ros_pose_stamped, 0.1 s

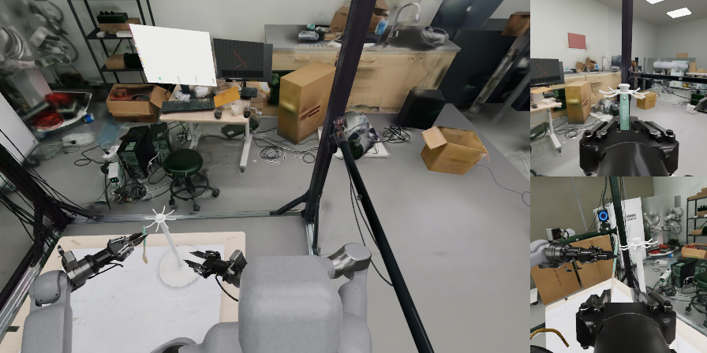R 338 248 377, 43 86 -26, 86 -48 -17, 33. L 430 422 386, 67 -73 -14, -73 -68 1, 15. Camera -96 16 1249, 68 -5 -73, -5 -100 2
right_pose: {position: {x: 0.3381, y: 0.2480, z: 0.3774}, orientation: {x: -0.712, y: -0.354, z: -0.485, w: 0.364}}
right_gripper: {position: 0.0333}
left_pose: {position: {x: 0.4300, y: 0.4223, z: 0.3859}, orientation: {x: 0.693, y: -0.297, z: 0.600, w: 0.266}}
left_gripper: {position: 0.0145}

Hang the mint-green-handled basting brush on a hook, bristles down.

right_pose: {position: {x: 0.3379, y: 0.2481, z: 0.3774}, orientation: {x: -0.712, y: -0.354, z: -0.485, w: 0.365}}
right_gripper: {position: 0.0340}
left_pose: {position: {x: 0.4321, y: 0.4192, z: 0.3852}, orientation: {x: 0.694, y: -0.297, z: 0.600, w: 0.267}}
left_gripper: {position: 0.0000}
